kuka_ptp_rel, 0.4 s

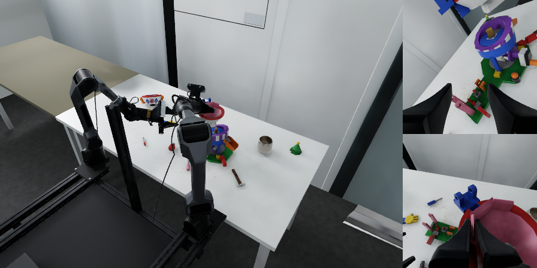R joints 49 92 -70 -58 38 73, 375 -43 267, 83 13 -55, 17 -98 4, 5. L joints -22 89 -26 24 -42 23, 336 95 163, 74 -58 -36, -67 -52 -53, 51. Camera -458 -636 948, 63 45 -63, 59 -81 1

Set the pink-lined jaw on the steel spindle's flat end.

R: PTP_REL {A1 -0.86, A2 4.74, A3 -2.10, A4 -4.69, A5 2.21, A6 9.04}
R: GRIP(0.0)
L: PTP_REL {A1 0.56, A2 0.33, A3 4.20, A4 4.76, A5 -8.40, A6 -4.32}
L: GRIP(49.3)
